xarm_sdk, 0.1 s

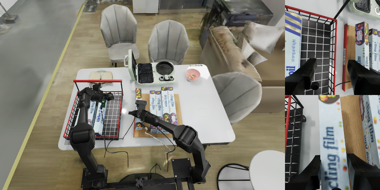R 376 48 118, 53 17 -83, -3 -98 -21, 41. L 443 253 203, 37 -39 -84, -5 -91 40, 54. Camera -118 30 1055, 57 -1 -82, -4 -100 -1
right.set_servo_cartesian([376.0, 48.0, 118.2, -165.5, -31.2, -9.2])
right.set_gripper_position(419)
left.set_servo_cartesian([442.9, 253.2, 203.1, 154.6, -20.7, 6.5])
left.set_gripper_position(553)

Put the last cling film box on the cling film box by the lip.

right.set_servo_cartesian([380.0, 51.3, 90.4, -176.1, -33.2, -5.1])
right.set_gripper_position(222)
left.set_servo_cartesian([427.1, 341.6, 169.0, 165.7, -19.9, 2.6])
left.set_gripper_position(546)
